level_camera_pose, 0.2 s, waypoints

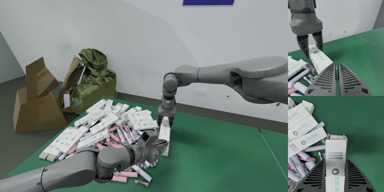R 140 576 547, 3 100 8, 98 -1 -18, 62. L 114 534 380, 69 47 55, 62 0 -78, 7. Base. Camera 733, 0 54 84, 100 0 0
R535644387503600508598499482062 L529633345569547555562500422007 B500500500

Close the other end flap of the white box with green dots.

R535645387503600508598498482059 L529634345569547555562500422008
